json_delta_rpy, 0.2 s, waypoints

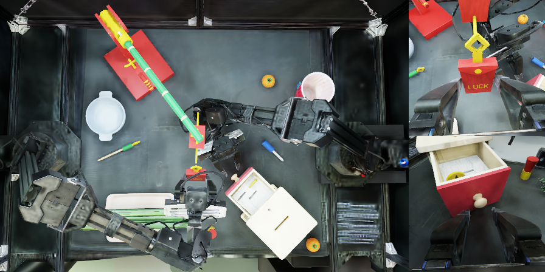R -49 -100 49, -84 -42 -36, -44 90 -1, 34. L -65 9 176, 78 -4 -62, -4 -100 1, 49. Camera -6 4 1005, 6 -2 -100, 0 -100 2

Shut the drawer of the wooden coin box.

{"right": {"position": {"x": -18.0, "y": -8.0, "z": -4.0}, "rotation": {"roll": 0.7, "pitch": -0.3, "yaw": -1.0}, "grip": 0.52}, "left": {"position": {"x": 6.0, "y": 0.0, "z": 2.0}, "rotation": {"roll": 0.0, "pitch": -0.1, "yaw": 0.3}, "grip": 0.09}}
